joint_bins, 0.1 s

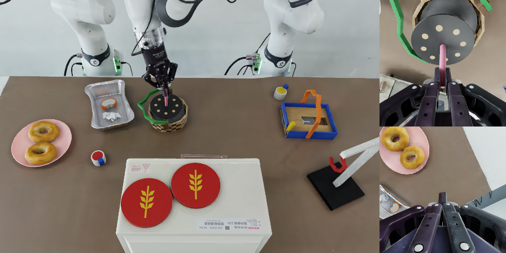R joints -18 -31 -10 -125 -6 95 5, 343 -608 326, 0 0 -100, -50 -87 0, 0. L joints -54 13 -15 -105 32 113 65, 362 -86 144, 37 24 -90, -57 82 -2, 11. Camera 1059 -40 887, -59 4 -80, 2 100 3

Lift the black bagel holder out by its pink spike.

128 128 128 128 128 128 128 0 131 129 131 131 128 127 132 1
